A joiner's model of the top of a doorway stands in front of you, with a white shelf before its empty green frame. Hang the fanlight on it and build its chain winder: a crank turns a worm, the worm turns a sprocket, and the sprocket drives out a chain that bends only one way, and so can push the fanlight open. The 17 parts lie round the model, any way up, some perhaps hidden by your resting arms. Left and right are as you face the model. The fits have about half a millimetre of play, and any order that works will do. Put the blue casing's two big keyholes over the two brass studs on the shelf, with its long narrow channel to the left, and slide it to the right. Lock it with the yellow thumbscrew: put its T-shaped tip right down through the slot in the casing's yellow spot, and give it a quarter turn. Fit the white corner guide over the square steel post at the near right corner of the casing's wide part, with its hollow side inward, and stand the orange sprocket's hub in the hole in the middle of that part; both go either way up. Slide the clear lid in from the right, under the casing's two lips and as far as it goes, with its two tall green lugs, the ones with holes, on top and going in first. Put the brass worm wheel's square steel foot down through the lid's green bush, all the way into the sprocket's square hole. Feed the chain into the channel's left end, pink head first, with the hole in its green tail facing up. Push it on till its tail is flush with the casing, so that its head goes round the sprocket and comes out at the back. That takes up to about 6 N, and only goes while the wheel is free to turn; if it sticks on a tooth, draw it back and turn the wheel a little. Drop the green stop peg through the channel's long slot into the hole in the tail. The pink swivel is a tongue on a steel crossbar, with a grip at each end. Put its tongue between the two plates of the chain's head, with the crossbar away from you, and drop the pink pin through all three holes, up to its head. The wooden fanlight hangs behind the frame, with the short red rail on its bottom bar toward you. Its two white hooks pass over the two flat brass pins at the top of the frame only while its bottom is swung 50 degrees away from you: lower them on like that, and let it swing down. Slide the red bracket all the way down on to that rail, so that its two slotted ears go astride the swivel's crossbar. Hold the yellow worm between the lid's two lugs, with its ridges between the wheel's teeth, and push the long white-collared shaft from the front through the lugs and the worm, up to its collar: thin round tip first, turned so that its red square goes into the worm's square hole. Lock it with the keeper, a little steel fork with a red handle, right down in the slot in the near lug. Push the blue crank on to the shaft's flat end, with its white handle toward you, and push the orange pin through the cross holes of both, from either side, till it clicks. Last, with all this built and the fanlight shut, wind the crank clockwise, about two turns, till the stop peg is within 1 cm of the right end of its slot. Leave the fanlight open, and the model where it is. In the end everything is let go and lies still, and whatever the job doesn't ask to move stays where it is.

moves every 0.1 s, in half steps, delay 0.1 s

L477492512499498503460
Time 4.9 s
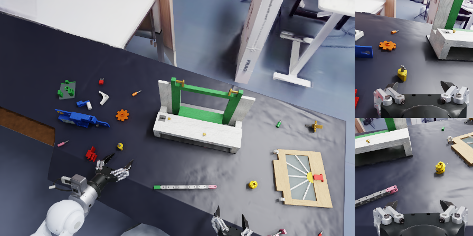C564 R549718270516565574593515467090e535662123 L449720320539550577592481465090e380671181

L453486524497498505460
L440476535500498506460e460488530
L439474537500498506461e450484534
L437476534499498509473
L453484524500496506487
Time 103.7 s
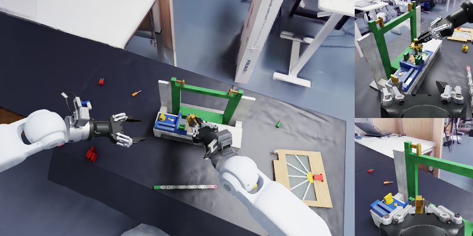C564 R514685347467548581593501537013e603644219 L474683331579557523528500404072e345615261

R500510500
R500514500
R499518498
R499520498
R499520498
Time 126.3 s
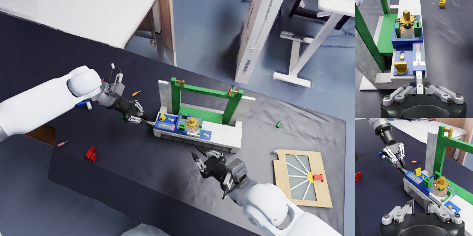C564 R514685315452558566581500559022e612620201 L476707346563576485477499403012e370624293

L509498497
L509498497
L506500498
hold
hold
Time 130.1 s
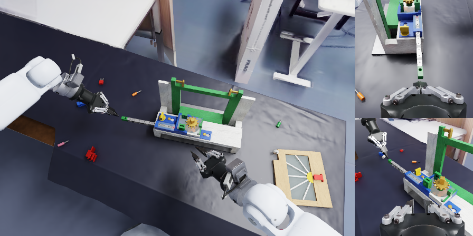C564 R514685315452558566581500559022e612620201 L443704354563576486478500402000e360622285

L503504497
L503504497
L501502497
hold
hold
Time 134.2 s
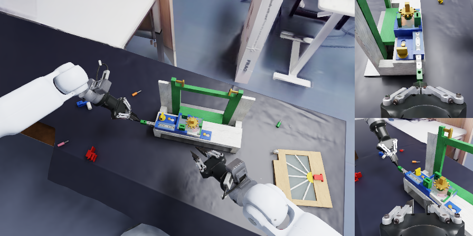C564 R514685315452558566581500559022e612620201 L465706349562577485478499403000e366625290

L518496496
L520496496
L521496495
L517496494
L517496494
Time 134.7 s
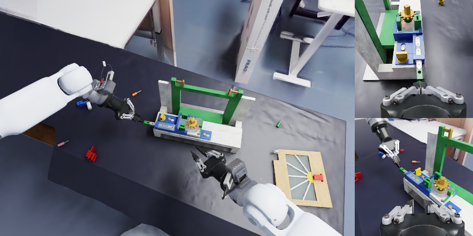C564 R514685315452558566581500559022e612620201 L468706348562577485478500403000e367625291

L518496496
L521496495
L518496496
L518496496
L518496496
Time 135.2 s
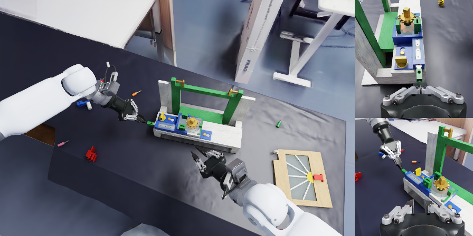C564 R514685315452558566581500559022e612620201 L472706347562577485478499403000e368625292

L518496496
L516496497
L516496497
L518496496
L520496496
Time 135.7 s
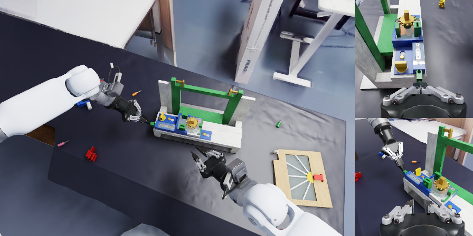C564 R514685315452558566581500559022e612620201 L475706346562577485478499403000e369626293

L516496497
L516496497
L516496499
L518496496
L516496497
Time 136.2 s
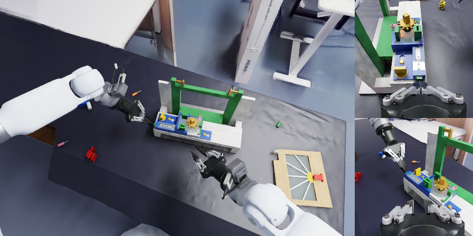C564 R514685315452558566581500559022e612620201 L478706346562577485477499403000e370626294

L510496499
L506496500
L503496501
L503496501
L503496501
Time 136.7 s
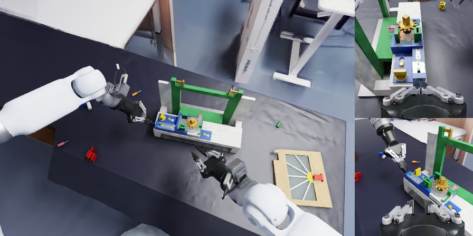C564 R514685315452558566581500559022e612620201 L480706345563577485477499403000e371626294

hold
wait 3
R531500511498512501505 L494494502
R560500520498522501505 L486490503
R601498536498536501500 L483470506
R622498543498546501500 L484452508
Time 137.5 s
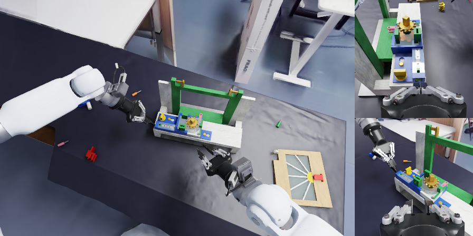C564 R522685318459559570587501549026e612619199 L478705345563576485477499403000e369626292

R632502546497548499500 L473442494502486493500
R629506543496546499500 L458444481502474487500
R629516545497546499500 L436454460499460479500
R627524544497546499500e498526511 L431456445499452473500
R619542540496544501500e496534520 L432470443501458478500
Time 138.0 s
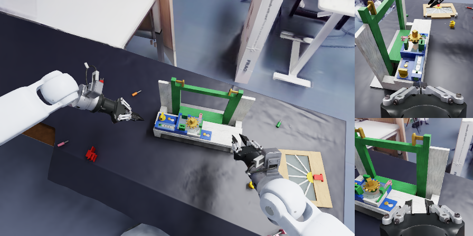C564 R556687330493561579600502508027e612620197 L469690342574567502502501400000e355620277

R615550541498542501500 L449474448500466481500
R616564537496542499500 L467480458499476485500
R613572536496542499500 L471492470499482492500
R613576536496540499500 L490496482499492496500
R613580536496540501500 L497502491
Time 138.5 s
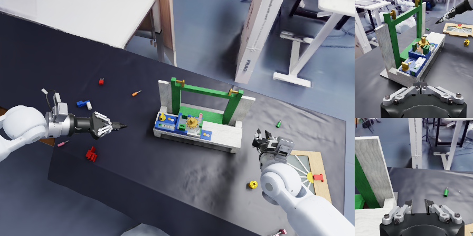C564 R586702341522563574595502470027e610628206 L458684334579556523528499404000e342611253

R601568529497536499500e481552542 L501502496
R584556524497530499500e481550536
R558540516498522501500
R546528512498516501500
R523514507500508500500
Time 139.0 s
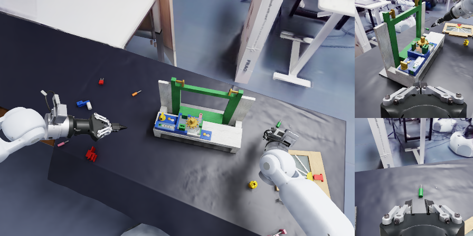C564 R606716347540565565584501447027e606638216 L458684333579556522528499404000e342611252

R509504501
hold
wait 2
R509514514500502500500
R515526527498504501500
R519528525
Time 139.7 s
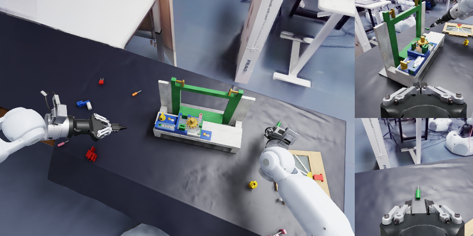C564 R609719350542565564583501444027e605639219 L458684333579557522528499404000e342611252

R517522520
R515520514500502500500
R512516511
R509512508
R508512506
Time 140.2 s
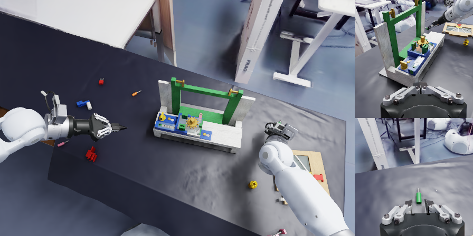C564 R612723355543565563582501443027e602642224 L458684333579557522528499404000e342611252

R506512506
R508514506
R507512508
R503510503
R502506499
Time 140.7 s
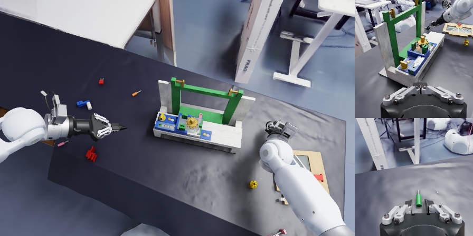C564 R614725357543565563582501442027e601643226 L458684333579557522528499404000e342611252

R501506497
R501504497498500501473
R499504498498500501473
R500502500500500500484
R500500500500500500490
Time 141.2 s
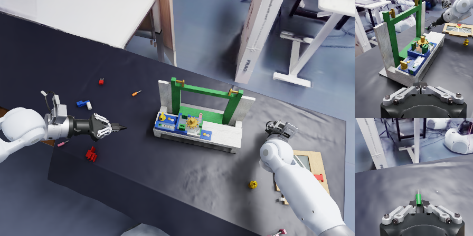C564 R614726357543565562582501442011e601643226 L458684333579557522528499404000e342611252

R500500500500500500490
R500500500500500500490
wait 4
R500486500
R500470500
R490442495504496492490
R478426491508490487490
R442424479516476471490
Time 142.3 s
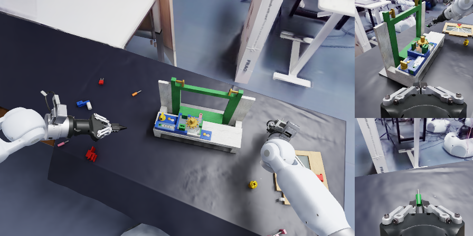C564 R613719356544563564583498444011e603641223 L458684333579557522528499404000e342611252

R419426466521466457490
R396438455519462456490e516500442
R399440452519462456490e511502446
R405440456521464457490
R408448457521464457490
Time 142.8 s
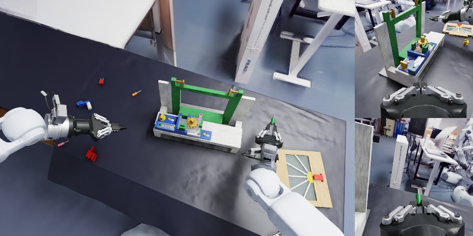C564 R593698347540529587590471468011e607638211 L458684333579557522528499404000e342611252

R411458462519464456490
R418464464518464454490
R421472472521464455490
R427482476521466455490e500510487
R433492482520466453490e497512492
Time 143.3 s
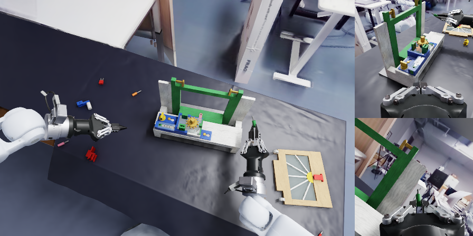C564 R569686339513497599577438488011e608636206 L458684333579557522528499404000e342611252

R437498488520468453490
R438502491520468453490
R435504495520466453490
R440500497519466451490
R440500497519468451490
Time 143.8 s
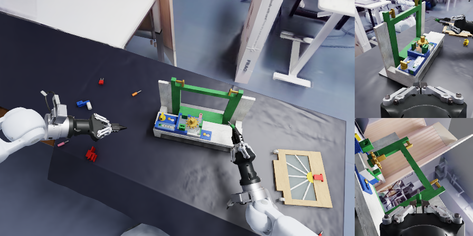C564 R549685335475480595546411494011e608638208 L458684333579557522528499404000e342611252

R439500500521468451490
R436500498521468451490e496496520
R441498499521468449490e499490517
R441494501521470451490
R440492503521470451490
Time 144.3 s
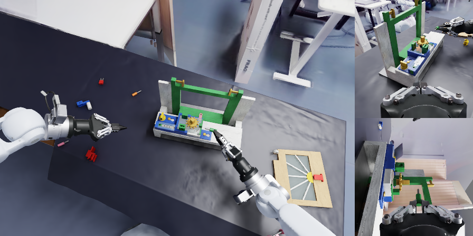C564 R532687333439485577504401484011e607635214 L458684333579557522528499404000e342611252

R436498498521468449490
R439496501521470449490
R439494506521470449490
R437492507523470450490
R436492511523470450490e491466541
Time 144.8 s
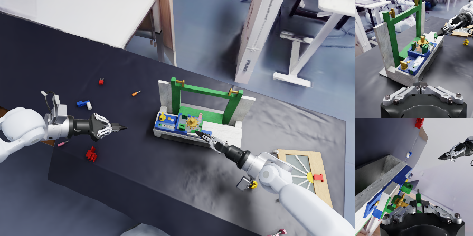C564 R515688333417508555466414461011e606626224 L458684333579557522528499404000e342611252

R439494512521470449490
R439486519523472448490
R440488522525472447490
R439494520523470448490
R443494525523472448490
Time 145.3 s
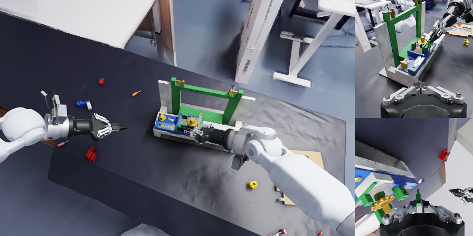C564 R501689337417541537445448435011e601615237 L458684333579557522528499404000e342611252

R446492529523472448490
R446494529523472448490
R445496531525474447490e436446568
R456502525519478456490e442460553
R462502519514482468490
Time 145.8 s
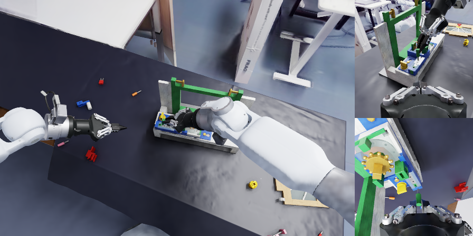C564 R488690344436571530449490415011e588601254 L458684333579557522528499404000e342611252

R484508516509492484490
R496512506
R505516503
R502512499
R500506500
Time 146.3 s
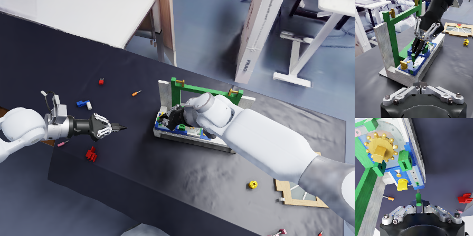C564 R484692346442576530453499412011e582598259 L458684333579557522528499404000e342611252

hold
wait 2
R500506500499500496490
R502510499
R502506499
R503504501
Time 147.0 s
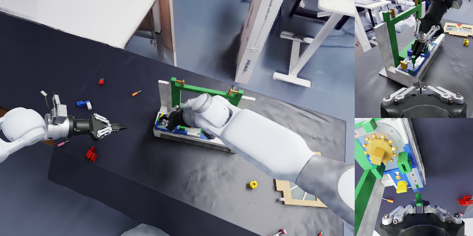C564 R484693346443577530453500412011e581599260 L458684333579557522528499404000e342611252

hold
R500504500
R500506500
R500506500
R500510500
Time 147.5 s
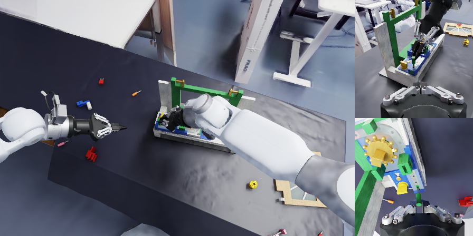C564 R484694346443577530453500412011e581599260 L458684333579557522528499404000e342611252

R500512500
R499516498
R500514500
R500512500
R500510500
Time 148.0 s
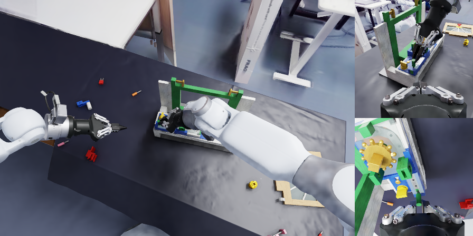C564 R484697346443577530453500412011e581601261 L458684333579557522528499404000e342611252

R500508500
R502508499
R500504500
R501504497
R501504497
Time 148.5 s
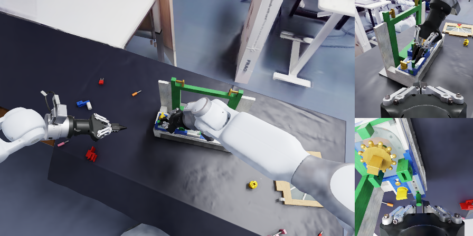C564 R484698346443577530453500412011e581602261 L458684333579557522528499404000e342611253

R502504499
R502504499
R501504497
R501504497
R501504497
R502502499497500499514 L518494523500512500500
R500502500499500498507 L536488545501524502500
L530484551503518501500
R503490495 L529482554503516501500
R508482493 L536484556501522504500
R509480497 L532482551503518501500
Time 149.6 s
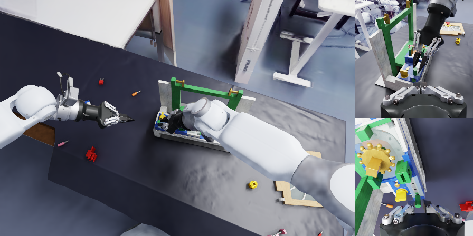C564 R485699345444577530453500412018e581601261 L466683341581558507510499400000e348617267

R515470493501500502500 L529484554501518502500
R523460486 L536484557501522502500
R522462490 L534482552502516499500
R524472490501510508500 L528484552501516502500e558522561
R532476487501520515500 L534484556501524502500e578522575
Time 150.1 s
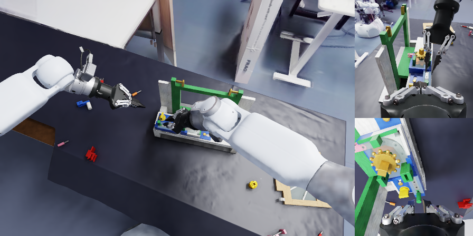C564 R490692343443576531451499413018e586598255 L474680352580560492491499400000e361622285

R526482489502516512500 L537482549502518499500
R523482486501518515504 L511492532
R535480486503526520500 L498496513
R547482484501530523500
R542482480501530523500
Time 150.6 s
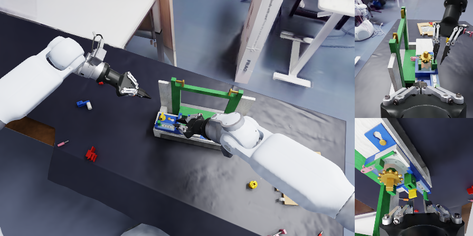C564 R501689341442568545434492425021e597602242 L478677359578560485481500402000e371625294

R542478482501532523500
R542482480501530523500
R542482482501530521500e533534428
R542482480501532521500e529534429
R539480478501532523500
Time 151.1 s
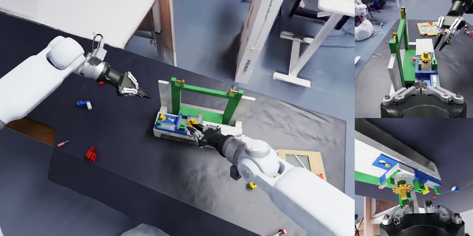C564 R514686337446556563417479448021e607609224 L478677359578561485481500402000e371625295

R540484474501530521500
R540486476501530521500
R540486474499530522500
R539488472498532520500 Le498488501
R539486472498532520500 Le498488501
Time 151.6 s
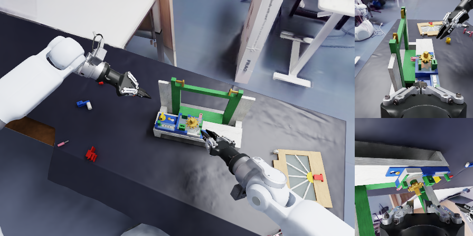C564 R526683331458548577411462475021e611614208 L479677359578561485481500402000e371625295

R535488467499530522500
R540490468498532520500
R537494464496532520500
R535492465498532520500e500514451
R537492464496532518500e499512452
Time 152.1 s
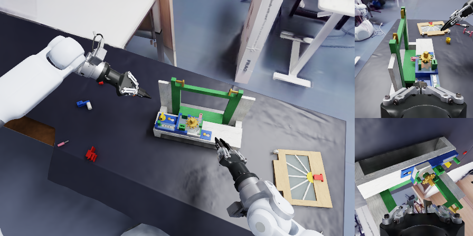C564 R538682322475544586416446503021e612616195 L478677359578561485481500402000e371624295

R536492463496530520500
R538490470496530520500
R542496475494532521500
R545490489496530520500
R548494499496530518500
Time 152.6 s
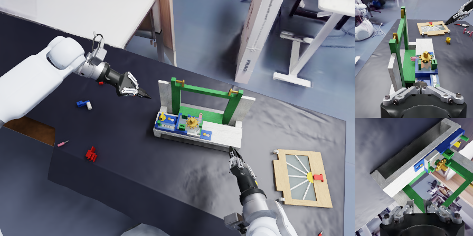C564 R549683314493546589432433530021e612617186 L478677359578561485481500402000e371623295

R554492503496532518500
R551492500494530521500
R551490495494530521500
R553486495496530520500 Le498488501
R550486492496530520500 Le498488501
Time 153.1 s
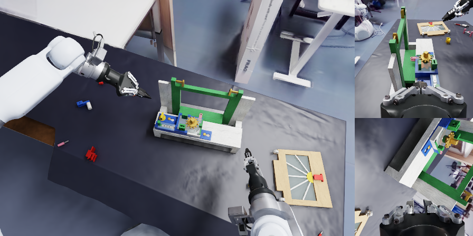C564 R562683312509553584458425551021e611617183 L479677359578560485481500402000e371623295

R551488487494530521500
R549488483494528521500e495502472
R551486481494528521500e494502468
R548490473493530523500
R547490470493530523500
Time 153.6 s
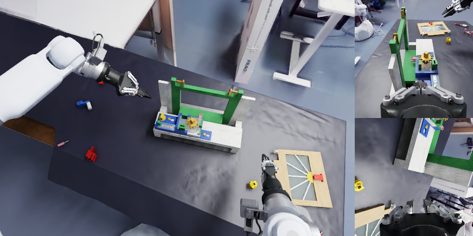C564 R573683306519563576490425565021e610616177 L478677359578561485481500402000e371622295

R544492462493528523500
R544490460495528523500
R544490454495528523500
R542492450495528523500
R537494445495526523500
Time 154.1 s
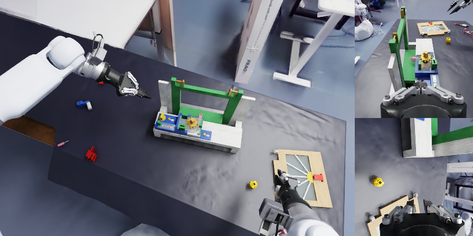C564 R583684293520574564524433570021e607613165 L478677359578561485481500402000e371622295

R533494442497524522500
R523492463498516513500
R521494461498514513500
R518498446498516520500
R523500444498516518500e461468441
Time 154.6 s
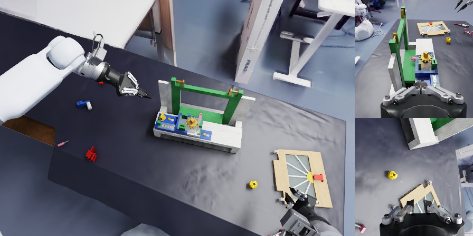C564 R588685279516581557548443567021e600608151 L478677359578561485481500402000e371622295

R517502444497514516500e459462446
R517502437497514516500
R518502433497514516500 Le500488500
R512502454498510511500 Le498488501
R522506459498514518500
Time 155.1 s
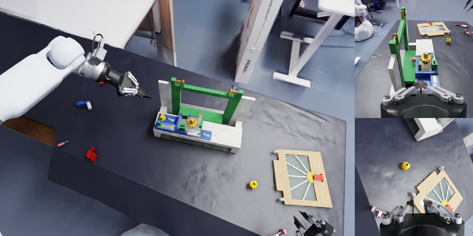C564 R591687263509585552564455562021e588601136 L479677359578560485481500402000e371621295

R530510452496518527500e468470475
R533504468499514515500e478472486
R534506463499514515500
R530510452498518526500
R534508463497516516500
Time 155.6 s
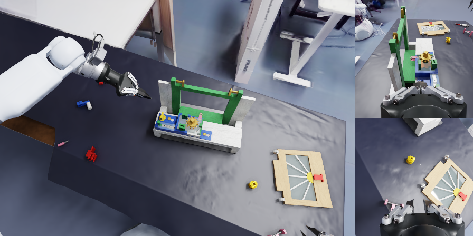C564 R596689252498587549579471555021e582596131 L478678359578561485481499402000e371621295

R532508464497514516500
R530512450496518527500
R533508461497514516500e493482498
R528512470497514516500e499484504
R524518465497516522500
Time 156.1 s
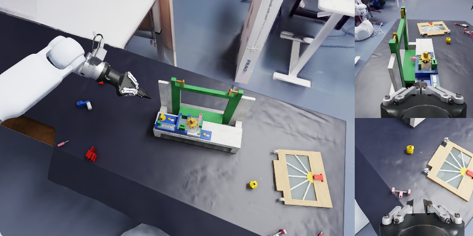C564 R602692241488588547589488545021e579594129 L478677359578561485481500402000e371620295

R513542481496514518500
R494554506498510511500
R485536511500504506500
R489526512
R488524521
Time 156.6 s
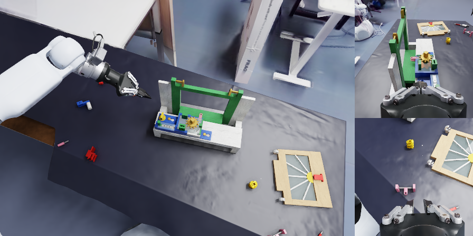C564 R602702239481587546593500537021e583595132 L478677359578561485481500402000e371620295

R482524523
R486518520
R491514516
R492510513e511496513
R494508513e510496511
